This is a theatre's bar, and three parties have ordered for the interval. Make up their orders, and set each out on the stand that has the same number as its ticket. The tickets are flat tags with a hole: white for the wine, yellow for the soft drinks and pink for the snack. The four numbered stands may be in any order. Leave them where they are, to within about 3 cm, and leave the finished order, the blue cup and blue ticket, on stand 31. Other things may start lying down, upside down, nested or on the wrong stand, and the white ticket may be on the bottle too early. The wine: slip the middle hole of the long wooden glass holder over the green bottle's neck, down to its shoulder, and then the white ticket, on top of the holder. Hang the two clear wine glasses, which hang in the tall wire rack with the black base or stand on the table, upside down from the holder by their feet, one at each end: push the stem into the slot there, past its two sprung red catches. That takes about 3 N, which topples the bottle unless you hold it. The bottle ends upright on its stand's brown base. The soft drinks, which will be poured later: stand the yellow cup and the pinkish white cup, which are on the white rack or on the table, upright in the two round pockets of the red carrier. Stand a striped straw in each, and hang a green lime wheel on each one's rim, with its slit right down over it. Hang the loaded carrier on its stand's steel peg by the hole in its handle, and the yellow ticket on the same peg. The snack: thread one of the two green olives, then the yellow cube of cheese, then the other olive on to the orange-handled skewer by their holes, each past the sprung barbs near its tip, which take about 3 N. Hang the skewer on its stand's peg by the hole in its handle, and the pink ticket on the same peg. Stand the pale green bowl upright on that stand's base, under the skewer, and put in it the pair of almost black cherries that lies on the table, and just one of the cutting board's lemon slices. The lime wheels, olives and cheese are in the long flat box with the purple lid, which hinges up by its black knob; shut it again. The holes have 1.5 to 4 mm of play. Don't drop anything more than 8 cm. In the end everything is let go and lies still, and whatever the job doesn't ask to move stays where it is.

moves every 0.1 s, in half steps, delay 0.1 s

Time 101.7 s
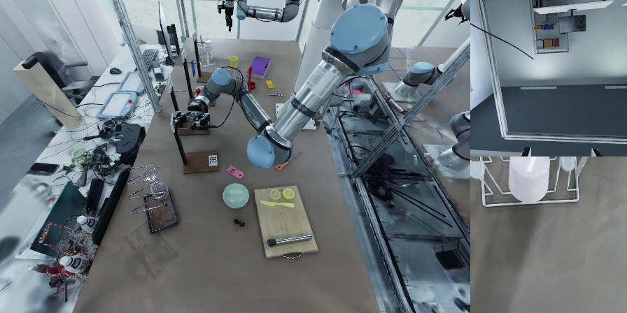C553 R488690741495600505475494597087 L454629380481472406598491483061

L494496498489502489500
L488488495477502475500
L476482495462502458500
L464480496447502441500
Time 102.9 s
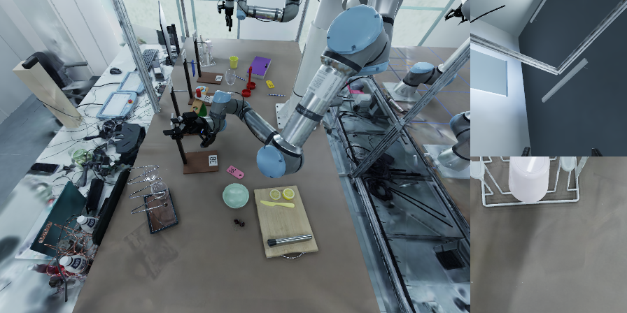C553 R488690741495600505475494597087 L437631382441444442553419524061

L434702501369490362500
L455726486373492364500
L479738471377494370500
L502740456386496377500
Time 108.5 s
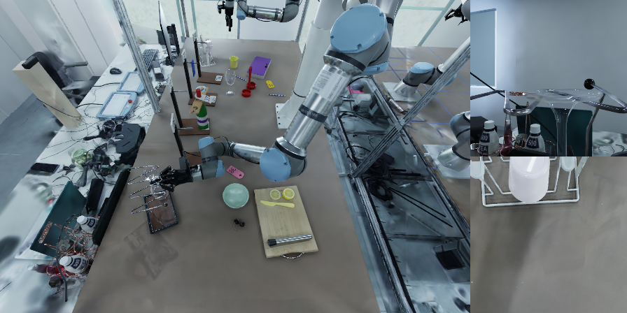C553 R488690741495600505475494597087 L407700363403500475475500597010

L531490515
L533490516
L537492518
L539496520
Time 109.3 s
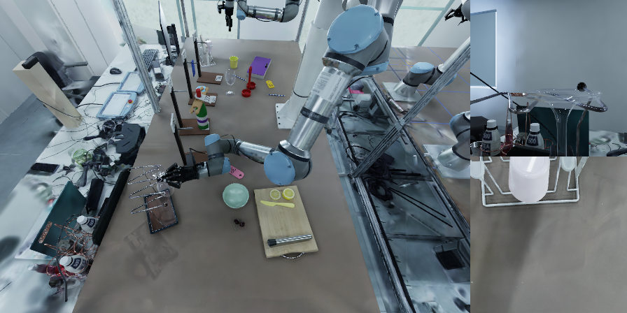C553 R488690741495600505475494597087 L415698367403500474474501597010

L531502515
L529502515
L525500513
L523500511
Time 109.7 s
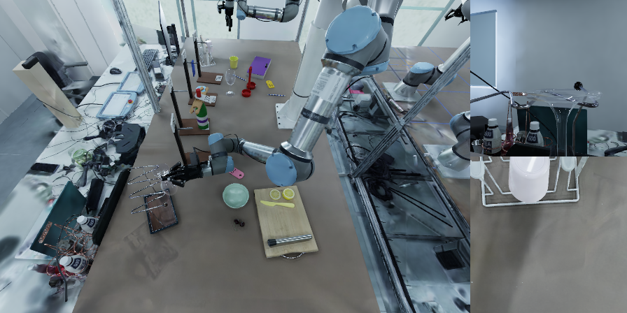C553 R488690741495600505475494597087 L419699368403500474474501597010

L521500511
L518500509
L516502509
L514502509
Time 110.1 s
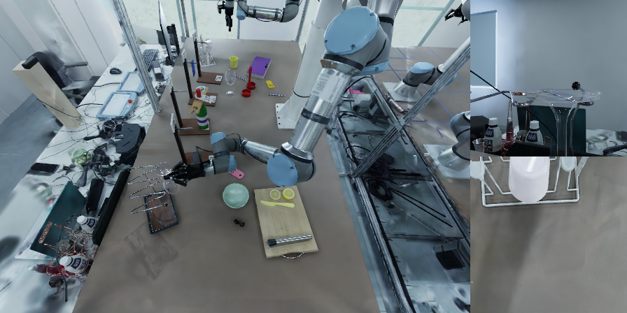C553 R488690741495600505475494597087 L421698369403500474474501597010

L514502507
L512502507
L512500505
L510500506
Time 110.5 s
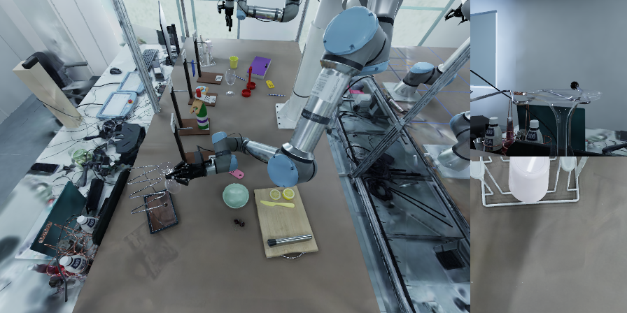C553 R488690741495600505475494597087 L423699370403500474474501597011

L508500506
L508502506
L508502506
L508502506
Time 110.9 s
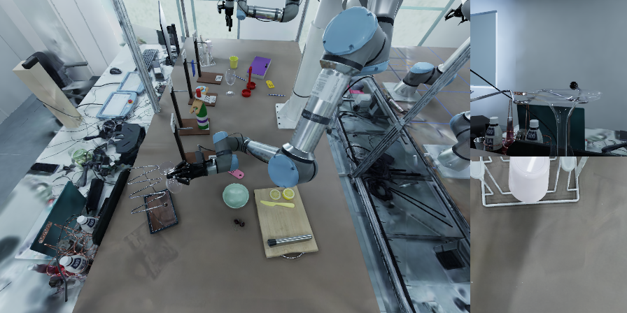C553 R488690741495600505475494597087 L424698370403500474474501597011

L508502506
L508500504
L508500504
L508500504
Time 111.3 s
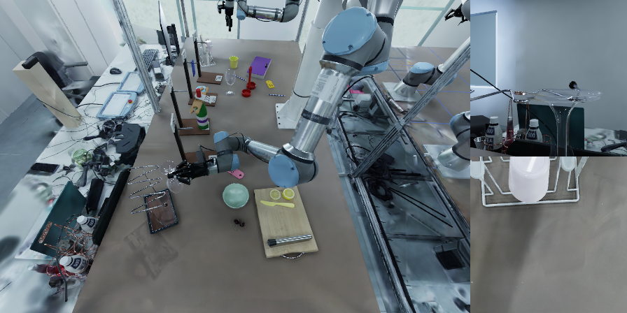C553 R488690741495600505475494597087 L425698371403500474474501597011

L506500506
L506502506
L504502504
L504502502
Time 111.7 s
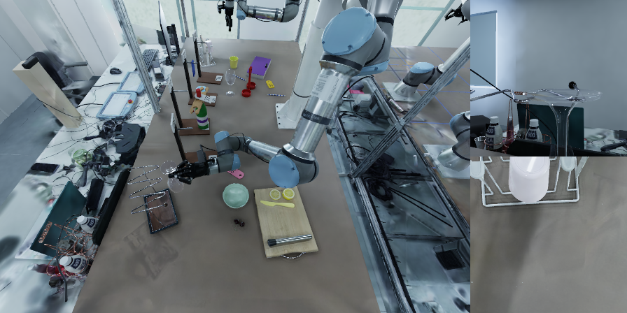C553 R488690741495600505475494597087 L426698371403500474474501597011

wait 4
R479490477502498500500
R428466411504492502500
R362432309508484504500
R371436318508486504500
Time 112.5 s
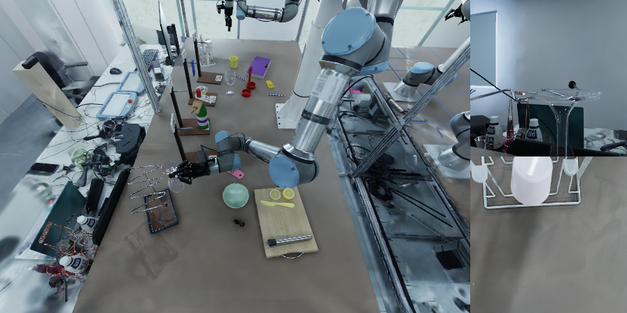C553 R485689737495600506474493596087 L426699371403500474474501597011

R336410222510480507500
R377430276508484506500
R364408182508478510500
R402428249506482508500
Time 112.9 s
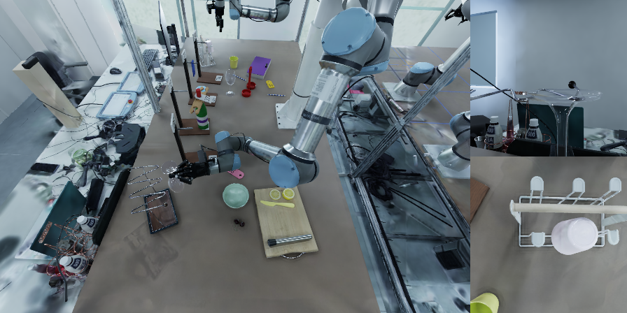C553 R467679710492599509467489594087 L426699372403500475475501597011

R433446309504486506500
R435430241502484510500
R456446296500488508500
R458424216500482510500
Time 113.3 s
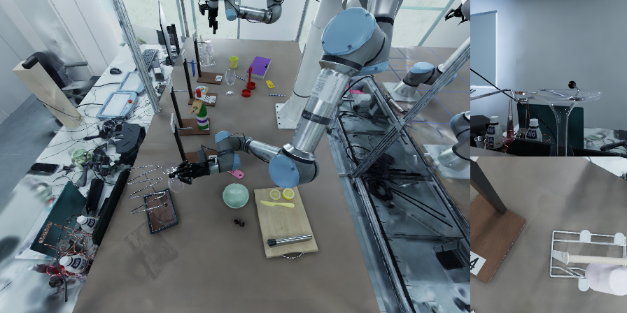C553 R456671681489599511461486591087 L426699372403500475475501597011

R473440277500486508500
R484432250498484508500
R493442286498486508500
R498456340498490506500
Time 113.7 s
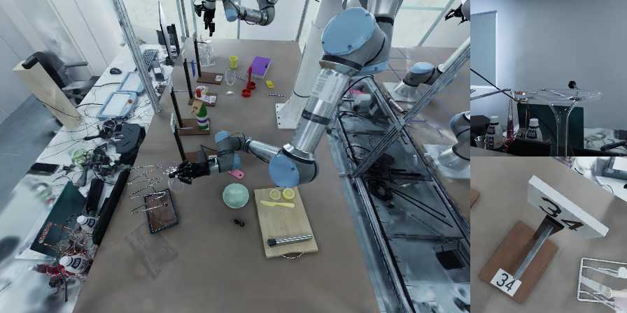C553 R452663649484598510456484588087 L426699372403500474474501597011

R501470394498494504500
R503484442
R503492470
R501496486
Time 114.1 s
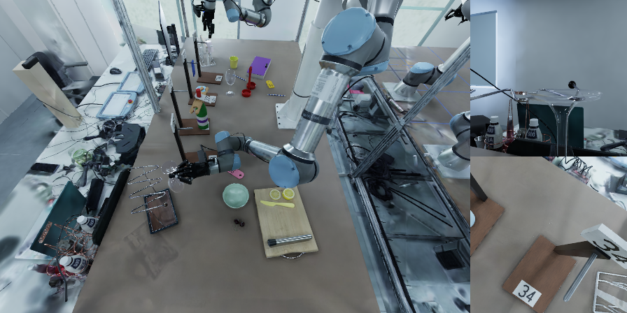C553 R452659637482598509454484587087 L426699372403500474474501597011

R502496492
R500498496
hold
hold
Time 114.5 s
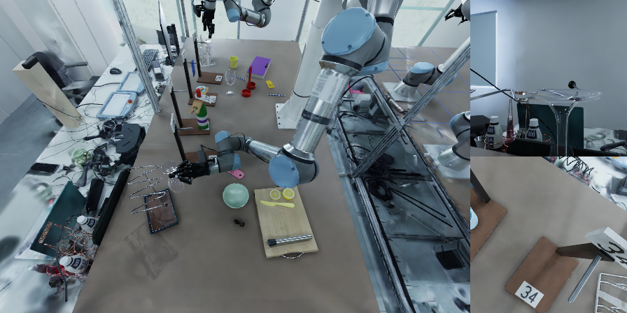C553 R452659635482598508454484587087 L426699372403500475475501597011

R491504476500498500500
R469516405498494504500
R444530297496488506500
R432546169491484510500
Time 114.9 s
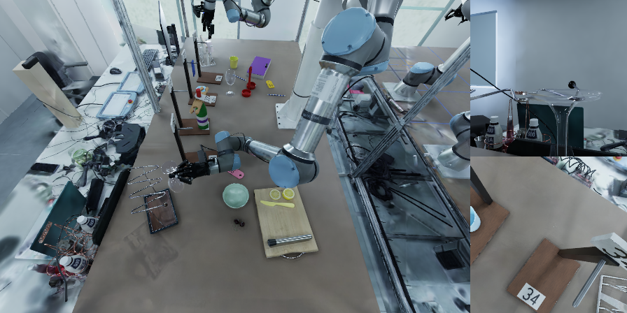C553 R451659631481598508453484587087 L426699372403500475475501597011

R443540204491486510500
R463530274492490506500
R479530205486488509500
R489522272488490507500
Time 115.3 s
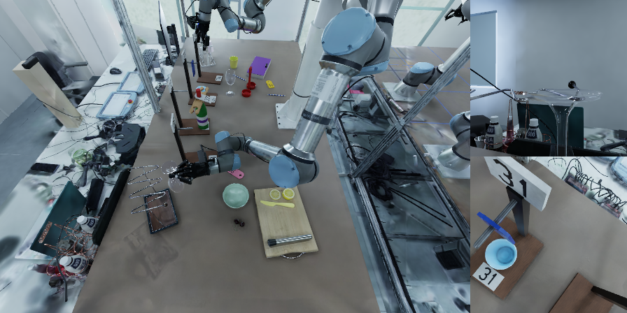C553 R444664598477597504448485584087 L426699372403500475475501597011

R509522155480486509500
R514516223484490507500
R516512289488492505500
R542506220482492505500
